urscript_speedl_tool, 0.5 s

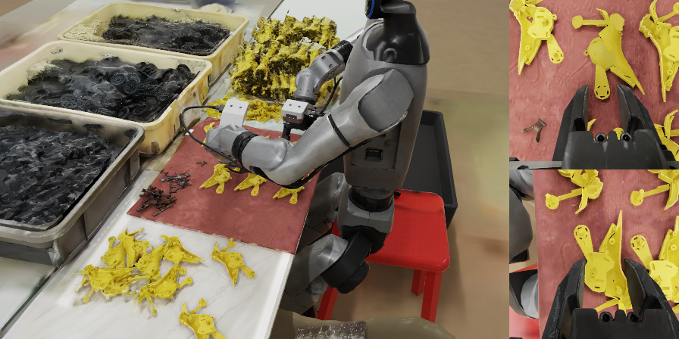R 93 674 955, -19 83 -52, -94 0 35, 39. L -43 675 953, 12 71 70, 98 2 -19, 29. Camera 687, 0 60 80, 100 0 0

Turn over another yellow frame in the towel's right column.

speedl(in_tool([0.020, 0.000, -0.036, -0.20, 0.17, -0.19]), a=5) # right
rq_move(255) # right
speedl(in_tool([0.016, 0.004, -0.039, -0.19, 0.14, -0.26]), a=5) # left
rq_move(164) # left
